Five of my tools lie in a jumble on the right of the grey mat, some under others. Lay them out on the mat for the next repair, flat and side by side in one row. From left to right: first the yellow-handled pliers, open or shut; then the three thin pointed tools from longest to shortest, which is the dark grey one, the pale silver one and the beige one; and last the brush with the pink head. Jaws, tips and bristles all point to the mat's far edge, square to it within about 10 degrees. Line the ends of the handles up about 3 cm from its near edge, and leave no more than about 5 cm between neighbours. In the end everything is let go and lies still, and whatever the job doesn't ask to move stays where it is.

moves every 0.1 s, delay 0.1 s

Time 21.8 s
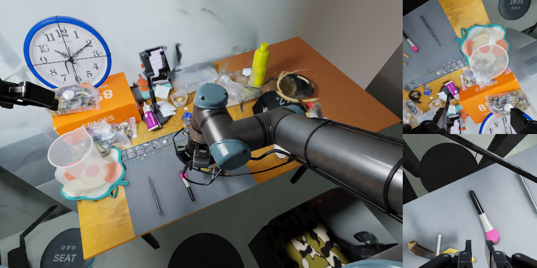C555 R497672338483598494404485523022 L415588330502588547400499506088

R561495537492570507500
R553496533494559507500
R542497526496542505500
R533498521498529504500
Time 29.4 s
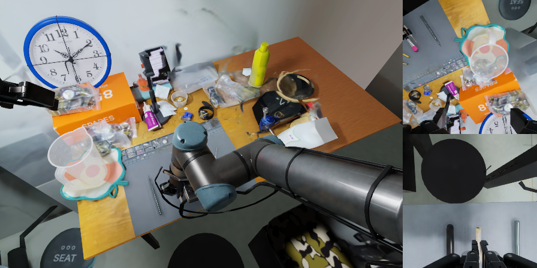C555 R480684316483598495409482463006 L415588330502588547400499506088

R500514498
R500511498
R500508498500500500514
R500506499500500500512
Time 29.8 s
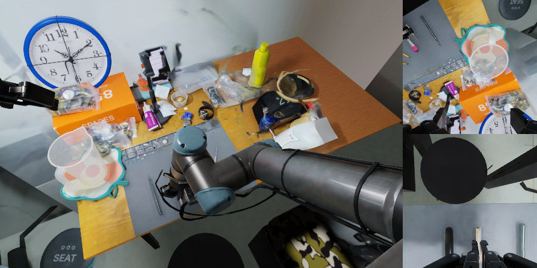C555 R480687316483598494409482463006 L415588330502588547400499506088

R500504499500500500512
R500503499500500500512
R500502498500500500509
R500502498
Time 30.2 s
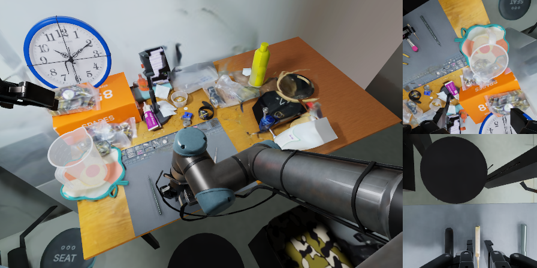C555 R479688316483598495409482463017 L415588330502588547400499506088

R500502498
R500501499
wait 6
R500491499
R500481499
R508460504501494498500
R515440510502488497500
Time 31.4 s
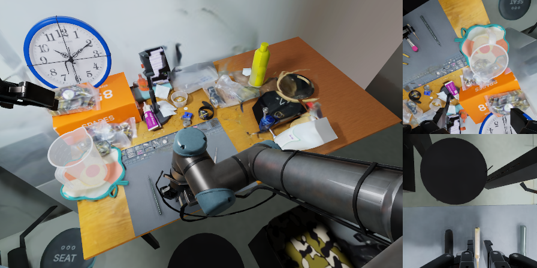C555 R480686315483598494409482463017 L415588330502588547400499506088

R539445525504477495518
R561455539506467493518
R578470550509460492518
R589482557510456492518
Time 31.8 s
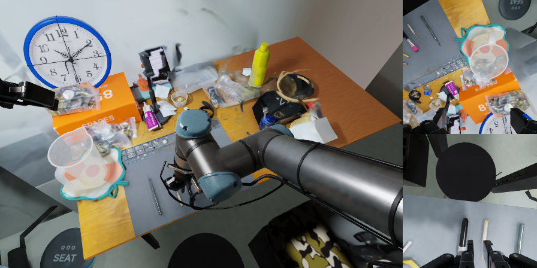C555 R489674321489599495418488444024 L415588330502588547400499506088

R583490553510459493511
R575494547509464495500
R559497536506474496500
R545498528505483498500
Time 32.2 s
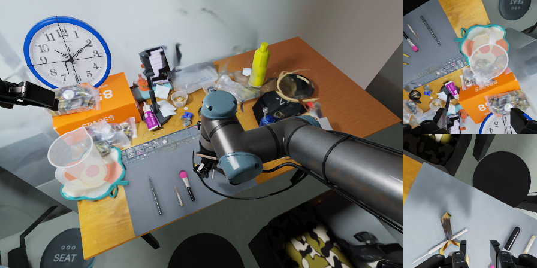C555 R508671333495600500440497420035 L415588330502588547400499506088

R532498520503490498500
R523499514502495499500
R515499509501497499500
R509499506
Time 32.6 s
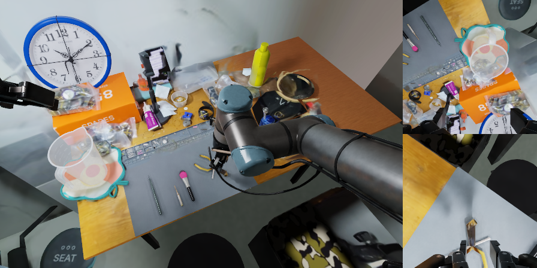C555 R516671338496600502447500415035 L415588330502588547400499506088

R505499504
R503499502
R502499502
R501499502
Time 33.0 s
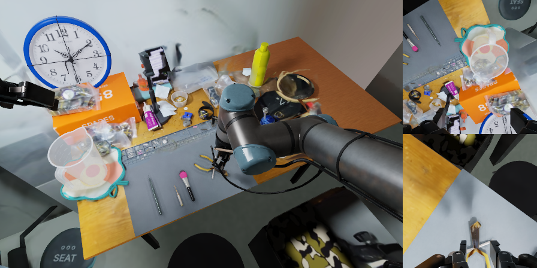C555 R517671339497600502448500415035 L415588330502588547400499506088

R501499501
R501499501
R501499501
R501499501
R501499501
R501499501
R501499501
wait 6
R499509500
R499519501
R498533501
R498545500
R498546500
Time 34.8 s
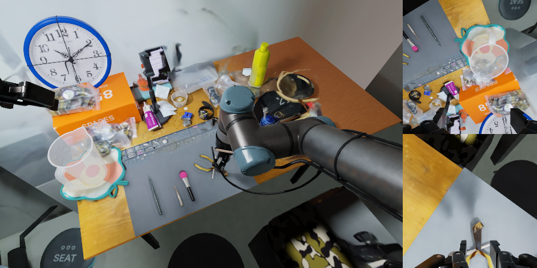C555 R517676339497600502448500415035 L415588330502588547400499506088

R498543500
R498535499
R499527499
R499520499
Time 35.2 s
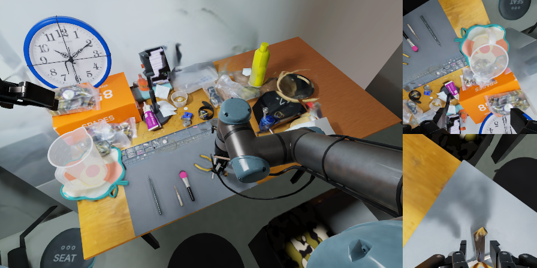C555 R517685340497600502448500415035 L415588330502588547400499506088

R499515499
R499510498
R499507498
R499505498499500500464
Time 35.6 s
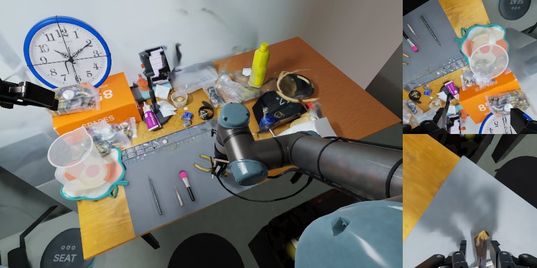C555 R516688340497600502448500415035 L415588330502588547400499506088

R499503498499500500464
R499502498499500500464
R499501499
R499500499500500500473
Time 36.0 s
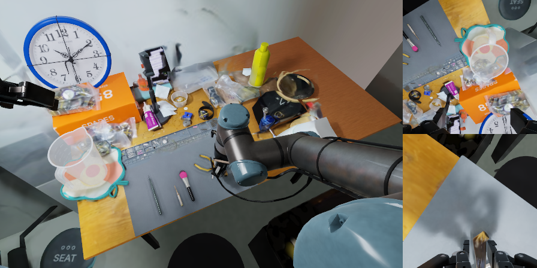C555 R516688339497600502448500415021 L415588330502588547400499506088

R499500499500500500480
R499497499500500500480
R499493499500500500480
R499483499
